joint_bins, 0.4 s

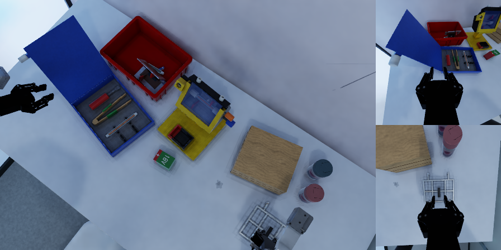R joints 77 67 -83 -98 127 50 -49, 489 -329 76, 36 1 -93, 1 -100 0, 29. L joints -66 103 92 -114 -84 3 -2, 438 400 130, 82 -22 -53, -23 -97 4, 32. Camera 383 -143 1030, 23 17 -96, 60 -80 0

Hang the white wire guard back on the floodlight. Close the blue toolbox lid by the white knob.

128 128 128 128 128 128 128 105 142 151 113 133 123 123 100 117
